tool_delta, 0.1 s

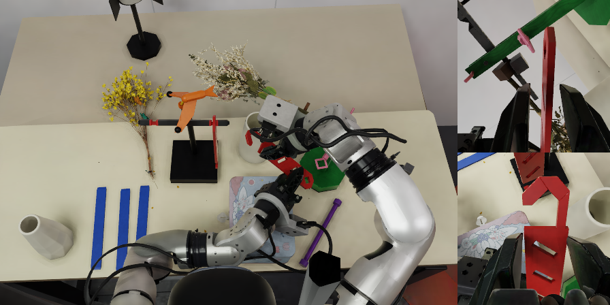R 71 667 359, -54 82 19, 39 5 92, 36. L 128 722 326, 57 21 80, -54 82 16, 23. Camera 864, 0 89 46, 100 1 0

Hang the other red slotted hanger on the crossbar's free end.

R500500500500500500464 L500502502499501500496
